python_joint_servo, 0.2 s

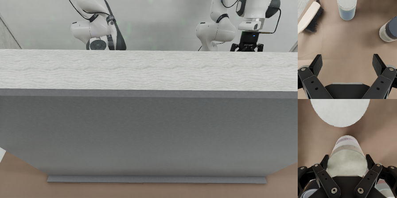R joints 3 -9 16 -141 5 133 88, 432 -238 83, -1 0 -100, -94 -34 1, 87. L joints -16 -61 16 -158 18 127 -8, 372 449 273, 47 0 -89, 0 -100 0, 88. Camera 1055 -30 879, -60 0 -80, -1 100 1
right.servo_j([0.057, -0.159, 0.285, -2.456, 0.083, 2.316, 1.544])
right.gripper.move(0.087)
left.servo_j([-0.281, -1.059, 0.287, -2.758, 0.312, 2.213, -0.131])
left.gripper.move(0.088)

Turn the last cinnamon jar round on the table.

right.servo_j([0.057, -0.157, 0.285, -2.444, 0.081, 2.305, 1.545])
right.gripper.move(0.088)
